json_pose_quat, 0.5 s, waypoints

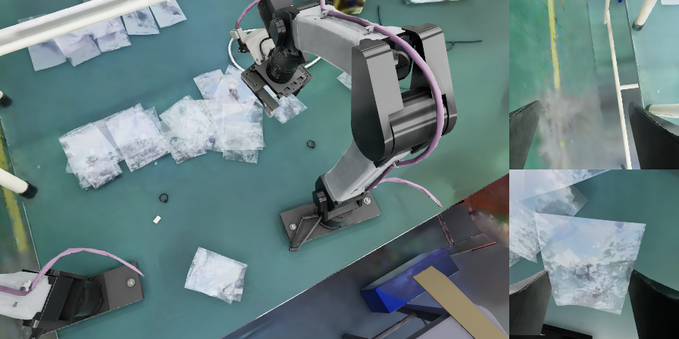R 272 -241 72, 21 12 -97, 42 -91 -2, 73. L 276 534 320, 84 2 -55, 1 -100 -2, 87. Camera -113 -37 709, 36 -14 -92, -33 -94 1
{"right": {"position": [0.272, -0.241, 0.072], "rotation": [0.035, -0.970, -0.210, -0.114], "gripper": 0.073}, "left": {"position": [0.276, 0.534, 0.320], "rotation": [0.009, -0.879, -0.001, -0.477], "gripper": 0.087}}

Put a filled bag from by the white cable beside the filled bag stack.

{"right": {"position": [0.222, -0.171, 0.080], "rotation": [0.038, -0.954, -0.271, -0.118], "gripper": 0.067}, "left": {"rotation": [0.010, -0.879, 0.000, -0.477]}}
